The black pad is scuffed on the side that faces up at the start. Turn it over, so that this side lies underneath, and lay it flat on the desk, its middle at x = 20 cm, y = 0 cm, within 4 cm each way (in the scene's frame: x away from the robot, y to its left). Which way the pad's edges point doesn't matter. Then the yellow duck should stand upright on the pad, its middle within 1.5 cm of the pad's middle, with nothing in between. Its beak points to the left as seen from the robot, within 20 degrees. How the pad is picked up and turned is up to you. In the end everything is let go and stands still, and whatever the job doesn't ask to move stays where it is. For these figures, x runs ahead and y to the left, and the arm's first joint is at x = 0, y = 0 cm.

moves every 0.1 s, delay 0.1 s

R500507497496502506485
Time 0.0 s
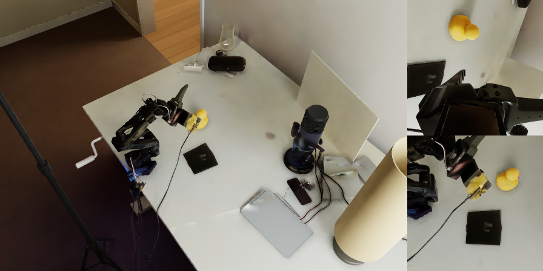C552 R490734460558569543457571445114

R500513492493504511485
R499520489489506516467
R500523487488508519475
R500526486487509522462
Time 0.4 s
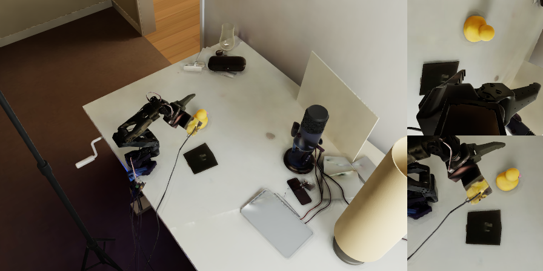C552 R489741458546583532444555438086

R499526485487509522474
R497532485488509522471
R497537485488509522484
R497540487490508519489
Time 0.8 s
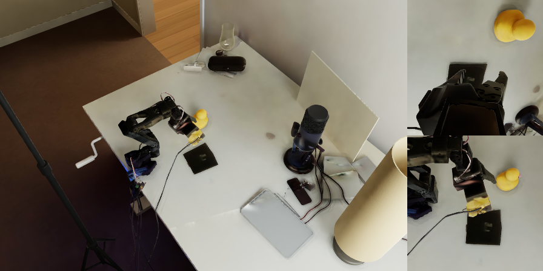C552 R489753453519598510425521437047

R497541490493507515500
R498533493496505508500
R498524495498503504500
R499516497
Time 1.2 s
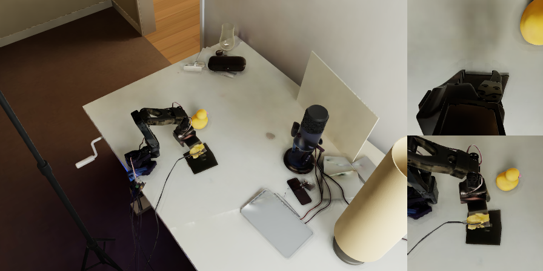C552 R488768450502600500420502440040

R499512497
R500509497
R499508497
R500504497
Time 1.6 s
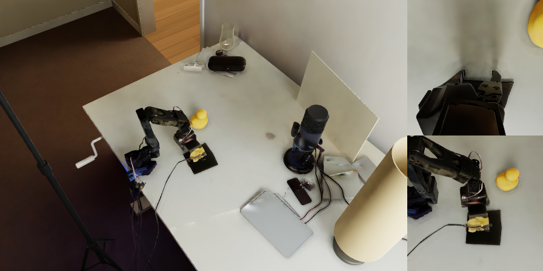C552 R488772450501600500420501440040

R499502497
R499503497
R499503497
R499503497
R499503497
R499502497
R499502497
R499502498
R499502497
R499502497
R499502497
R499502497
R501501495
R503499492
R507498486500505500500
R510497484500506501500
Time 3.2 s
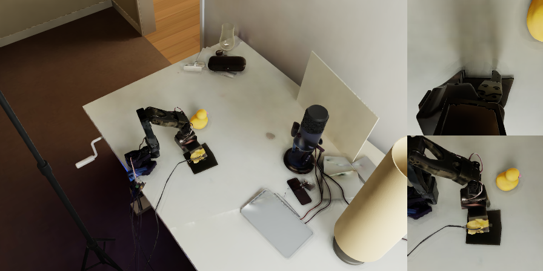C552 R490772448502600500418502443039

R514498481500509501500
R518498479500511500500
R519499476500515500500
R519499474500517500500
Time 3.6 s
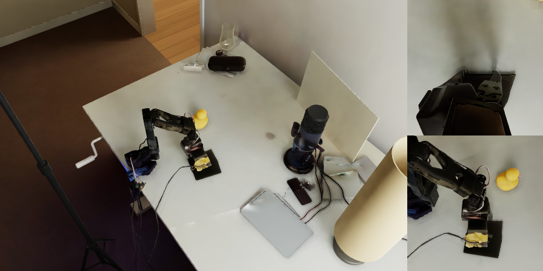C552 R496772440501600500411501455039

R519499471500519499500
R518499469500521500500
R516499467500524501500
R515499467500525500500
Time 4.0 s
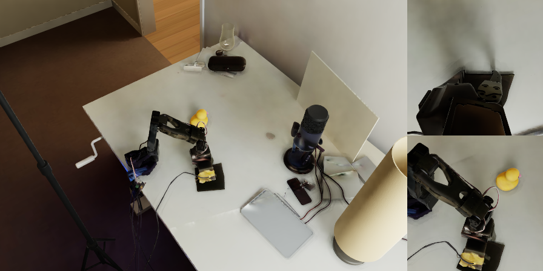C552 R504772429501600499402501480039

R511500465500527500500
R508500463500527500500
R503500461500525500500
R500499459500525500500
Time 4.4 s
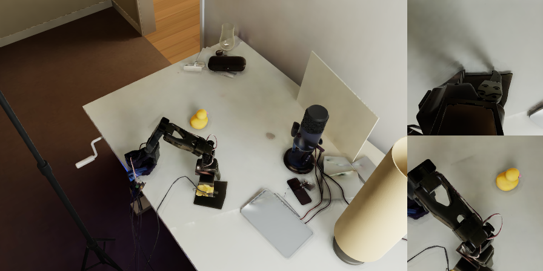C552 R510772414502600499401502516039

R493500459500522501500
R490500460500519501500
R486499462500515501500
R484500464500512500500
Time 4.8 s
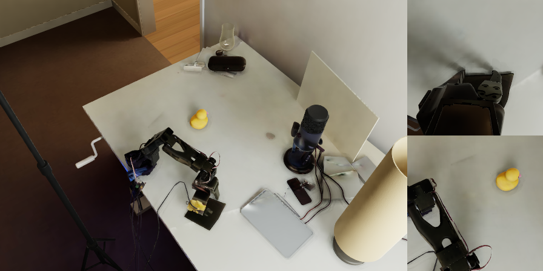C552 R508772398501600498410502545039

R485499472500509500500
R488500480501505501500
R492500490
R496500496
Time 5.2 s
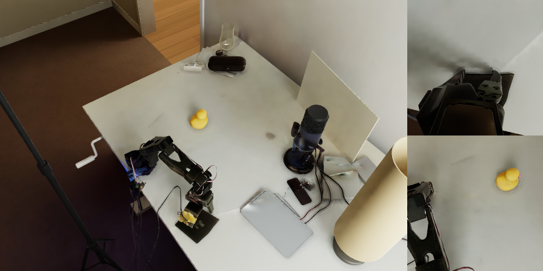C552 R504772388501600498416502554039

R498499499
R497500499
R497500500
R497500499
R498499499
hold
